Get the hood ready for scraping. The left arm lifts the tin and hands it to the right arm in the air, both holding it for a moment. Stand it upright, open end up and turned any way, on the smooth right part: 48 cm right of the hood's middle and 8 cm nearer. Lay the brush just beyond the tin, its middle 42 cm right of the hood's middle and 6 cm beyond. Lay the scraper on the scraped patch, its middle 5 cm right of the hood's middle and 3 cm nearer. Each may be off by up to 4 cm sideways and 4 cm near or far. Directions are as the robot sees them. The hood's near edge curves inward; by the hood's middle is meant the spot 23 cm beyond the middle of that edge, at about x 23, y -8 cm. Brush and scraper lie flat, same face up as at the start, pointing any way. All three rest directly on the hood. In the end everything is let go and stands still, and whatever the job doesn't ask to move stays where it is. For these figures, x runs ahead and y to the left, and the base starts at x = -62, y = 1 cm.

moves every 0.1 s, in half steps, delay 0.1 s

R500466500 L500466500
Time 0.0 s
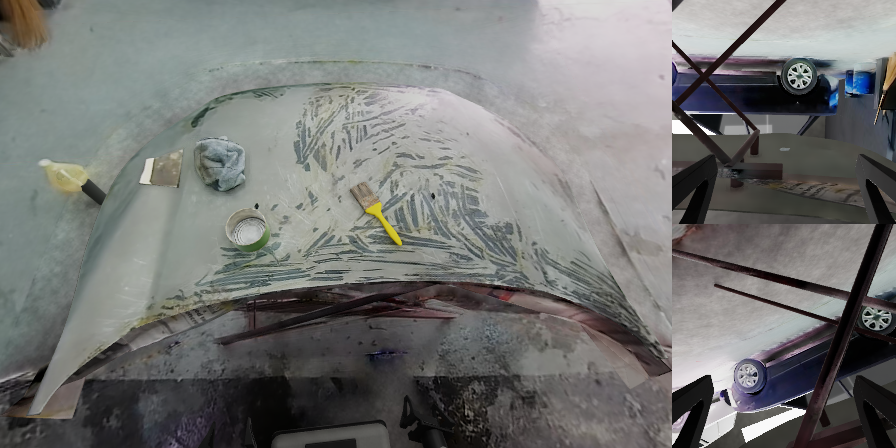C564 R565767243493562578411461522089e612797161 L437766231491538592401503489089e412803138

R502432500 L500432500
R500398500 L498400500
R498388498 L502392502e468414557
R496384502506498503500 L504386502e476406554
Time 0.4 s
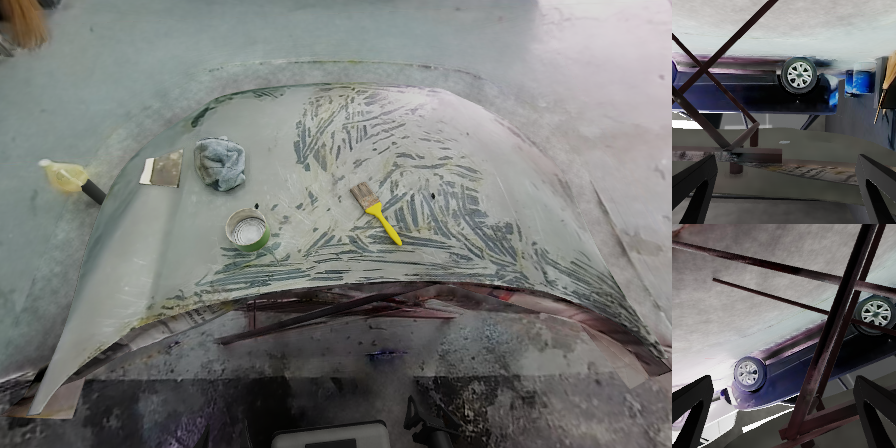C564 R565751243492561579411461522089e614788167 L436752231491539592401504489089e407792143

R498432502496500500500 L504416500
R505432509498502502500 L502408496
R506446501494504497500 L500442498
R506420503502502502500 L500418500
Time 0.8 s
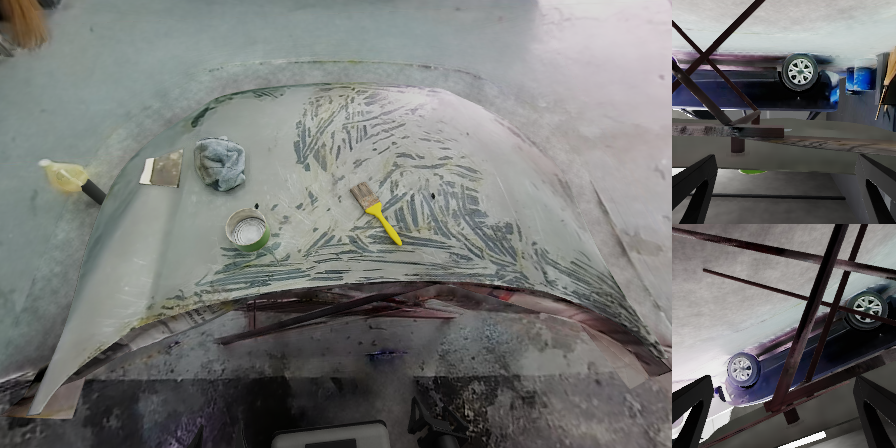C564 R564738243491560579411460520089e614775170 L437738231492539592401503490089e405780148

R506438499496504498500 L500438500
R506420501502502502500 L500416500
R506438501498502500500 L500438498e499446508
R506460499494504497500 L500460498e504464500
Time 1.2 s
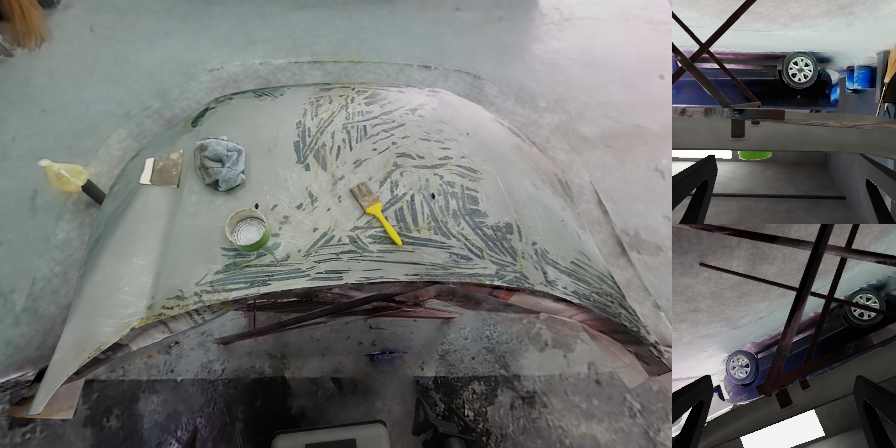C564 R564727244490560580411459520089e614765170 L437726231492538592401503490089e405769149

R504438498500502500500 L498438498
R506448499496504498500 L496436498
R506420501502502502500 L498410498
R506438499496504498500 L500440498
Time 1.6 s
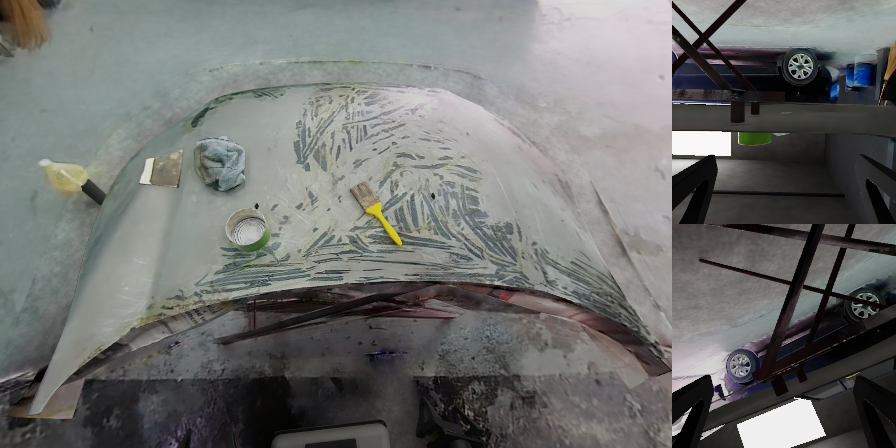C564 R564719243491561579411460520089e614755170 L437718231491538592401503489089e405760149

R506420501502502502500 L500418500
R506436499496504498500 L500440500
R504418500502502502500 L500416500
R506438501500502500500 L498438498
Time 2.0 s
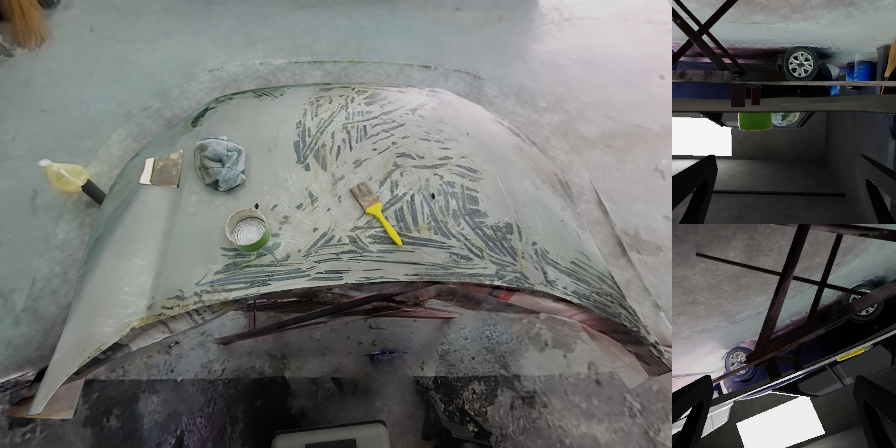C564 R564708244490560579411459520089e614745170 L437707231491538592401503490089e405750150

R506460499494504497500 L500460500
R506440499500502500500 L500440500
R506446499496504498500 L498446500
R504420500502502500500 L498418498
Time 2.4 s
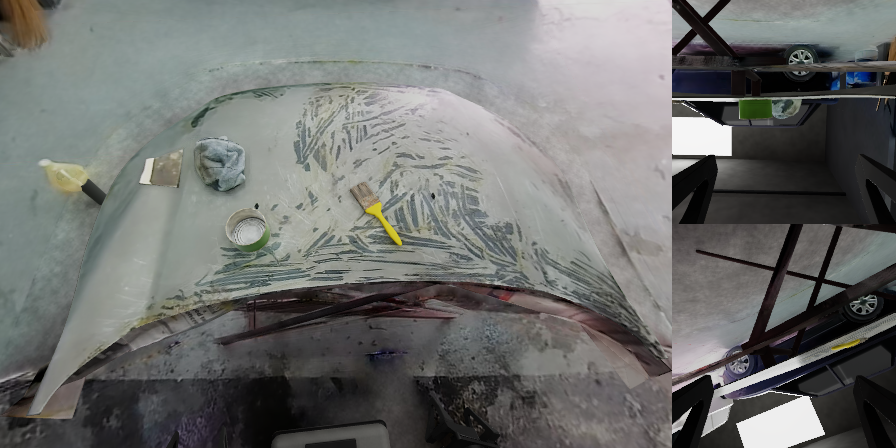C564 R564699244491560579411460520089e614736170 L437698231492538592401503490089e405741149

R506438499496504498500 L500440498
R506418501502502500500 L500416500
R508436499494504497500 L498438498
R506418501502502502500 L500416500
